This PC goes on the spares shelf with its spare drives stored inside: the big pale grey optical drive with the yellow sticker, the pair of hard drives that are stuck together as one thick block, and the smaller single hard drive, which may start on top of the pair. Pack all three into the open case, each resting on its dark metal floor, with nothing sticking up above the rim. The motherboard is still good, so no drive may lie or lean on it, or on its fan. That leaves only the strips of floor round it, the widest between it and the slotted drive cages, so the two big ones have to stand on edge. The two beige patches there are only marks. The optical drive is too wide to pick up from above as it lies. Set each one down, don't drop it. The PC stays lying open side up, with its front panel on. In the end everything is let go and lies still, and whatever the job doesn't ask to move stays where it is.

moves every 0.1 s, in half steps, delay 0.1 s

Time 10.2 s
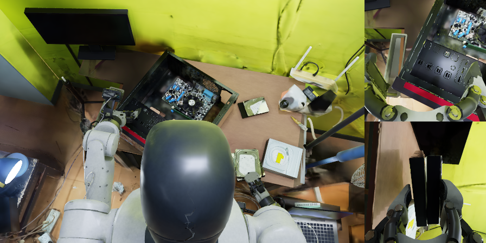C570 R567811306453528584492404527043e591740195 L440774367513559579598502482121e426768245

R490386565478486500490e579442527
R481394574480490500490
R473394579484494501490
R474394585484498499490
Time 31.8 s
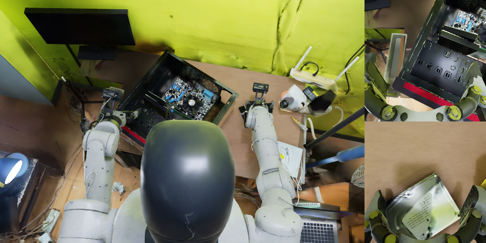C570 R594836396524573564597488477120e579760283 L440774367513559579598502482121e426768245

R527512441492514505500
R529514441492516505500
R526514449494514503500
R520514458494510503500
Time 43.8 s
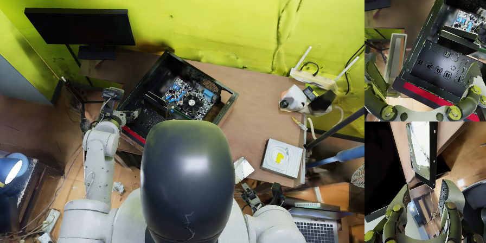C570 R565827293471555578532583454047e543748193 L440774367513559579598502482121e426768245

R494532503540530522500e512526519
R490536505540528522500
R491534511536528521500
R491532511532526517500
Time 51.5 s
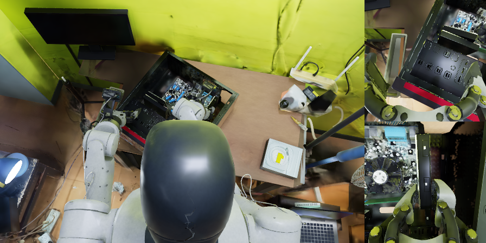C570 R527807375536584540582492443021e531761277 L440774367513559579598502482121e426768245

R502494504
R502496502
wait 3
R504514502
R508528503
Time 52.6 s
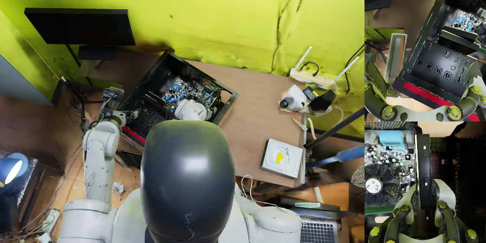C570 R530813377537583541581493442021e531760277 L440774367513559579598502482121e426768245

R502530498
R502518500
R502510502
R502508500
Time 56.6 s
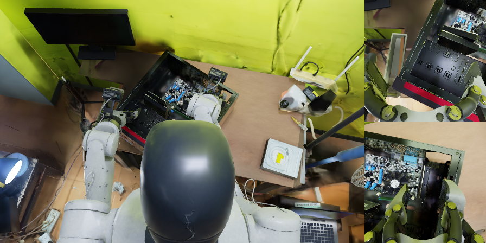C570 R537779380524576560593499464055e535764274 L440774367513559579598502482121e426768245

R543480482506494499505
R517494490
R508500495
R500504498
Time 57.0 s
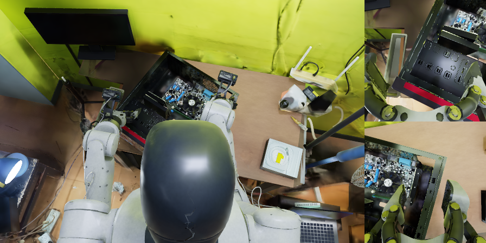C570 R542776378523574563594500466060e540767270 L440774367513559579598502482121e426768245

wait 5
R520506496500496500500
R540512494500492500500
R583524486502484498507
R613532482502476496507
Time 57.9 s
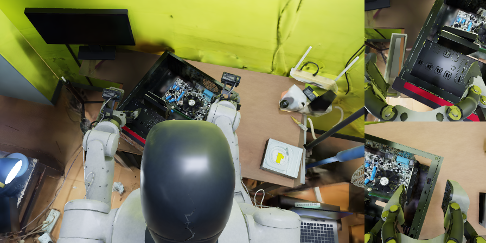C570 R546779377518574564596501473061e544768267 L440774367513559579598502482121e426768245

R634544474499482494508
R632548474498484496500e563514460
R624556471494488497505e553508465
R618560467492496499500
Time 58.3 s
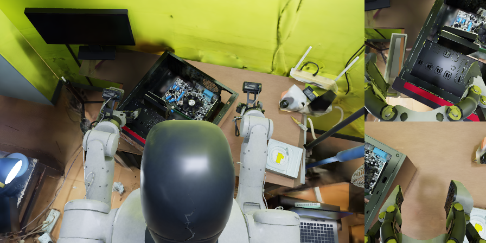C570 R570787373508574566599499489071e557772259 L440774367513559579598502482121e426768245

R609568466490498501500
R607570466488500501500
R603572467486504499500
R599570467488504501500
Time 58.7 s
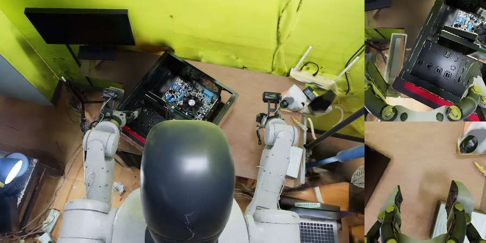C570 R591801367506579561600499491073e567772255 L440774367513559579598502482121e426768245

R593572465488504501505
R597574463486506501505
R587570468486504501500
R584562470488504501500
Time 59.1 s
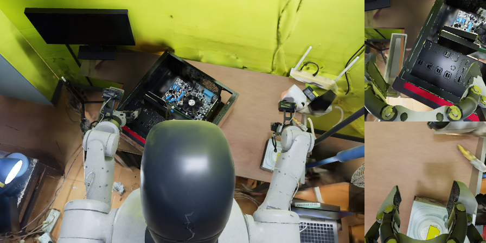C570 R609815360506584554599500489077e574771254 L440774367513559579598502482121e426768245

R561540482492504501500
R541526488494504501500
R516510499
R506502501
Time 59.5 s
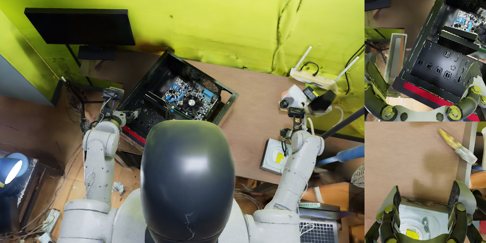C570 R620824356507587549599500486077e580770255 L440774367513559579598502482121e426768245

R500496504e510498497
R500496502e508498497
hold
hold
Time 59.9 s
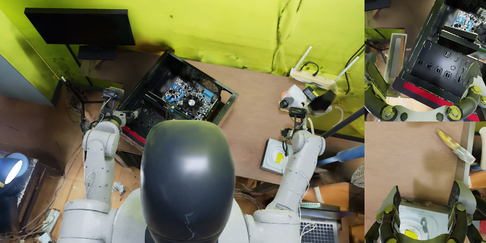C570 R621823356507587549599500486077e581769255 L440774367513559579598502482121e426768245

hold
hold
R500518500
R500536500
R497556494
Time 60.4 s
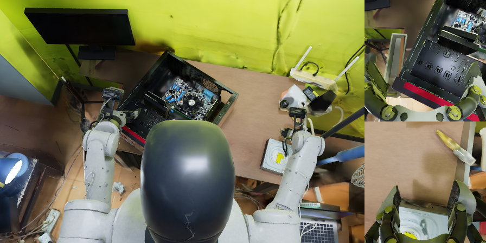C570 R621825356507587550599500486077e581769254 L440774367513559579598502482121e426768245

R495564494
R488546475
R482524457
R479510448
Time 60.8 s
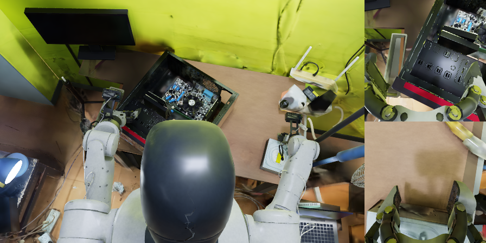C570 R620835353507587549599500486077e580770252 L440774367513559579598502482121e426768245

R476504440
R476506434
R476506432
R476506432
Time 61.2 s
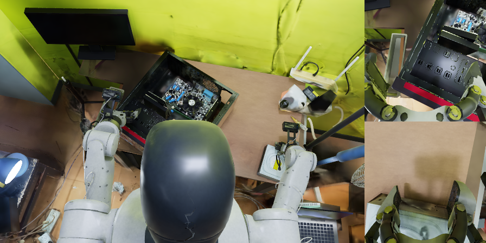C570 R616835342507586550599499486077e576771241 L440774367513559579598502482121e426768245

R476506430
R481506443
R484506455
R490504477
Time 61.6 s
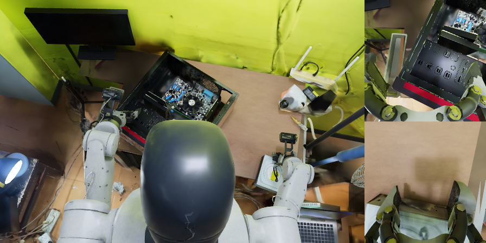C570 R611835330507587549599499486077e572770230 L440774367513559579598502482121e426768245

R495504490
hold
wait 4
R500484500
R500466500
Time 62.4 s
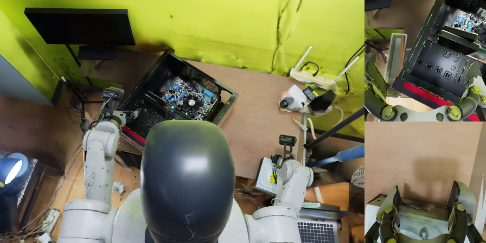C570 R611835329507587549599500486077e571770227 L440774367513559579598502482121e426768245

R497440486507490489500
R493424470510480479500
R487442443511472471500
R484460429517468464500
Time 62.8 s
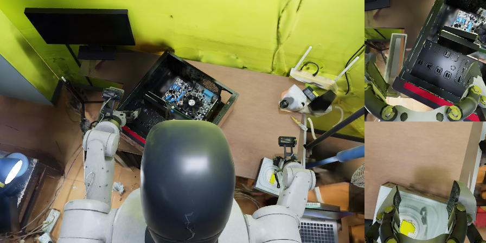C570 R609823325510583554599490496077e570766219 L440774367513559579598502482121e426768245

R480476413513466463500
R476478414511466463500
R475476418513464465500
R472476416513464465500
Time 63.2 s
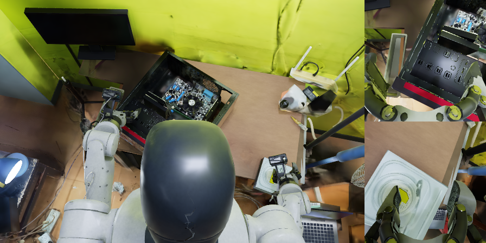C570 R606815311517571568591462517077e568752197 L440774367513559579598502482121e426768245

R476484418513466463500
R475490422513466465500
R478502430515466465505
R482514435515468465505
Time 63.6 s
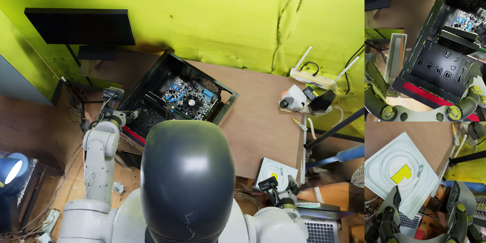C570 R602810296516554583566432532079e568734183 L440774367513559579598502482121e426768245

R483528447517470466500
R484536457521470466500
R487550469523470468500
R490558479525470468500
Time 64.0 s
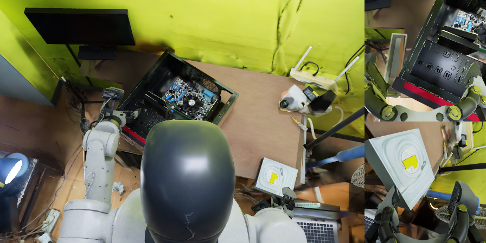C570 R599814287510539592542415531082e568732182 L440774367513559579598502482121e426768245

R495564488527470467500
R495570492527470467500
R498566498526474472500
R498560500522478476500
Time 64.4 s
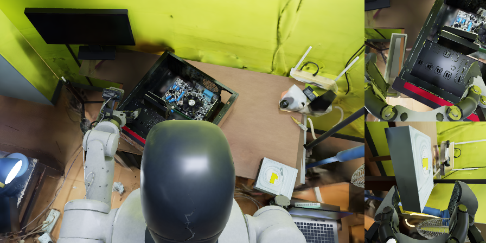C570 R597826283495518598514403518082e572746192 L440774367513559579598502482121e426768245

R500540504514486483500e498564566
R503528508509492489500e486546549
R507508507508498495500
R505504508
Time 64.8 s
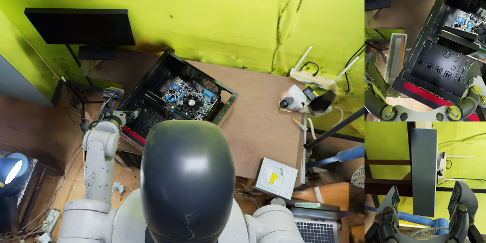C570 R597833283487509599502400509082e573757203 L440774367513559579598502482121e426768245

R502500504
R500498504
R500498504
R500498504
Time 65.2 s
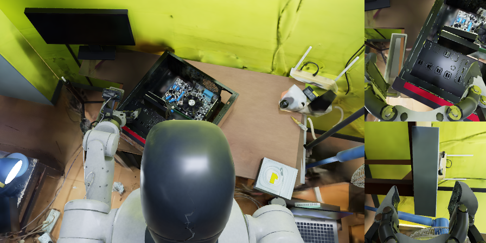C570 R597833283487509599502400509082e573758204 L440774367513559579598502482121e426768245

hold
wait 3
R497500512
R496500524
R493498539500502500500
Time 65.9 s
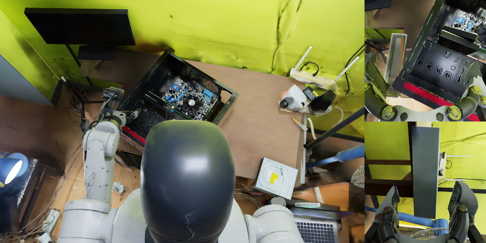C570 R597833285487509599501400509082e572759205 L440774367513559579598502482121e426768245

R490498545e467516513
R489496537e463518515
R499494530504506502500
R499498516502504500460
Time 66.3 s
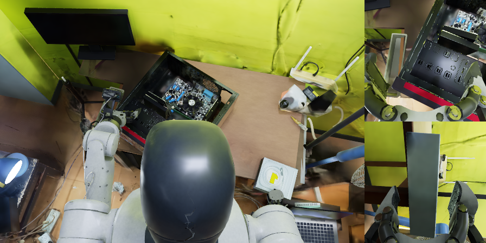C570 R596833293488509599501400509082e569761207 L440774367513559579598502482121e426768245

R499498506500502500460
R500498500500500500464
R500496498500500500483e480506504
R500494498500500500487e476506504
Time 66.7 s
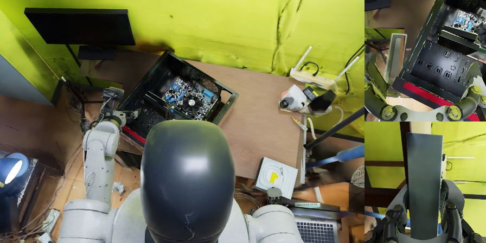C570 R595833293487509599501400510047e567761207 L440774367513559579598502482121e426768245

R502490502502502502487
R500484502502502502487
R500476502
R502466500
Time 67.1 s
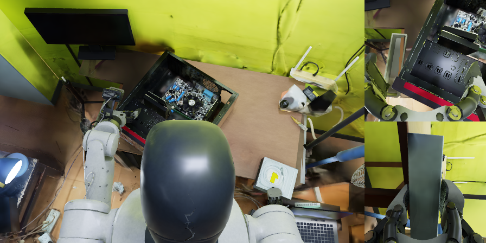C570 R595832293488509599502400510046e564761207 L440774367513559579598502482121e426768245

R502458502e472488480
R502460502e470490485
R504464502
R502478500
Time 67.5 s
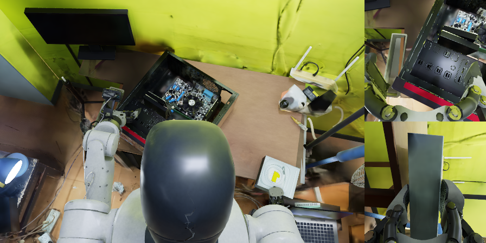C570 R595825293488509599502400510046e560759204 L440774367513559579598502482121e426768245

R502490500
R502494502
R502494502
R502494502
R502494502
R502494502
R502496500
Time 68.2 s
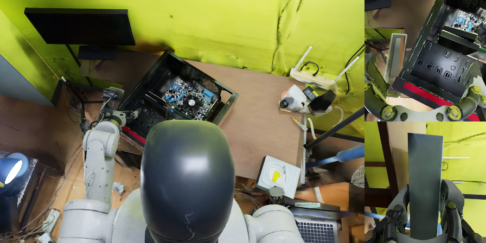C570 R595824293488509599502400509046e560759202 L440774367513559579598502482121e426768245

hold
hold
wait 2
R503482506496500504490
R505466512491502507490
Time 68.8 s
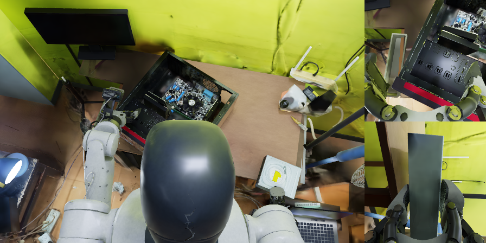C570 R595823294488509599503400510046e559758201 L440774367513559579598502482121e426768245

R510426523485502513490
R513398531480502520490
R515376537478502520490
R513374537476502520490
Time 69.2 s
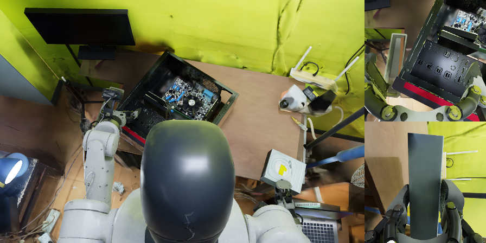C570 R599805300489524597520405525046e559749193 L440774367513559579598502482121e426768245

R506374546478498518490e537452465
R501378554480496518490e554468479
R486388570479492516490
R479394580481490512490
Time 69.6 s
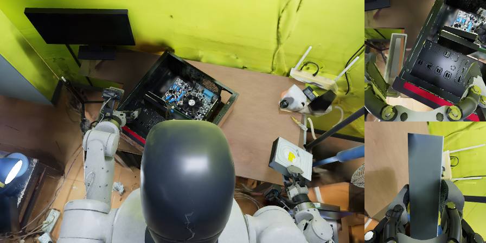C570 R600783310484540590535417543046e566745190 L440774367513559579598502482121e426768245

R469402597487488509490
R462410608490486505490
R452424613494484505490e602552601
R444430617498482502490e624522605
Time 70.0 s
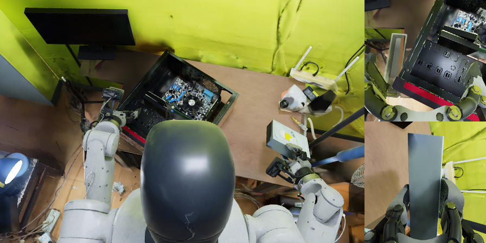C570 R594770326476548584538425554046e580752201 L440774367513559579598502482121e426768245

R440448612492478501490
R442452612492480501490
R440448610492482501490
R435448606492484501490e597452642
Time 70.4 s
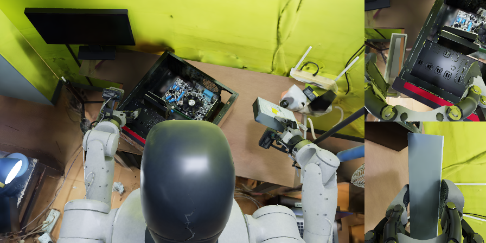C570 R582760348464552577535431563046e602753225 L440774367513559579598502482121e426768245

R426450597490488499490e589430641
R419456586484492497490
R404458569482496498490
R395456558482500500490e493466643
